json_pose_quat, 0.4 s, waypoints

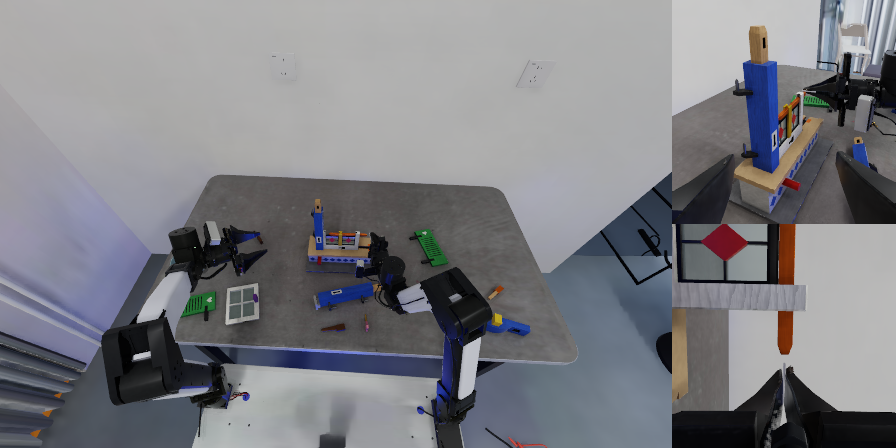R 464 -106 151, 97 25 -3, 3 0 100, 0. L 343 229 243, 49 -86 -15, -87 -50 1, 64. Camera -105 -5 890, 64 3 -77, 5 -100 1
{"right": {"position": [0.464, -0.106, 0.151], "rotation": [0.424, 0.440, 0.567, 0.552], "gripper": 0.000}, "left": {"position": [0.343, 0.229, 0.243], "rotation": [0.331, 0.656, -0.376, 0.564], "gripper": 0.064}}

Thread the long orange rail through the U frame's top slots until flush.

{"right": {"position": [0.467, -0.094, 0.153], "rotation": [0.371, 0.385, 0.604, 0.591]}}
